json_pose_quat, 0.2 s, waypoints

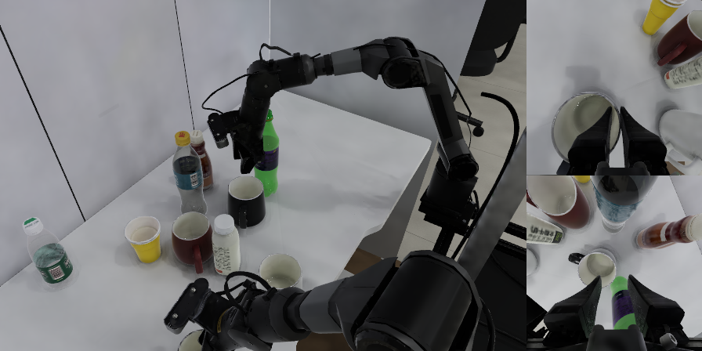R 404 -59 142, 17 11 -98, 82 -57 8, 42. L 224 281 74, 49 -7 -87, 9 -99 13, 13. Camera -41 519 754, 41 -62 -67, -83 -56 0
{"right": {"position": [0.404, -0.059, 0.142], "rotation": [0.008, -0.881, -0.462, -0.101], "gripper": 0.042}, "left": {"position": [0.224, 0.281, 0.074], "rotation": [0.053, 0.964, 0.060, 0.252], "gripper": 0.013}}

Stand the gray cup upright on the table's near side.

{"right": {"position": [0.404, -0.062, 0.137], "rotation": [0.001, -0.883, -0.459, -0.097]}, "left": {"gripper": 0.000}}
